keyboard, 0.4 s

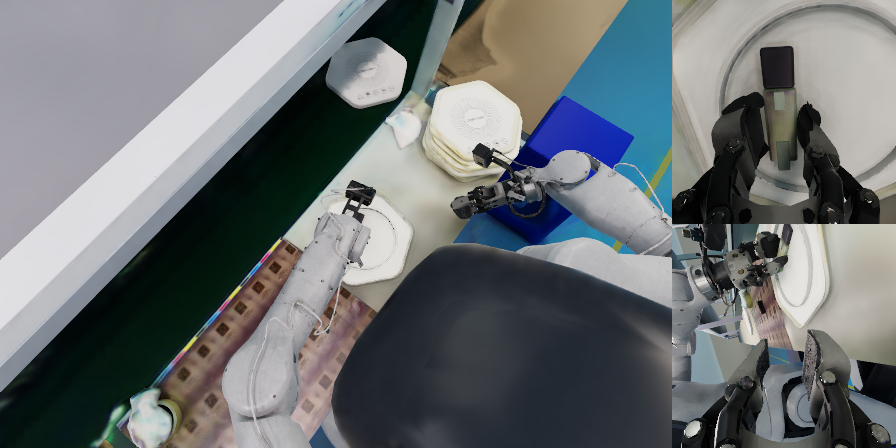R 293 852 315, -89 43 -14, 42 90 7, 30. L 47 952 283, 14 93 33, 91 0 -40, 27. Camera 967, 0 95 30, 100 0 0

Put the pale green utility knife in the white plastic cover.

L> z17
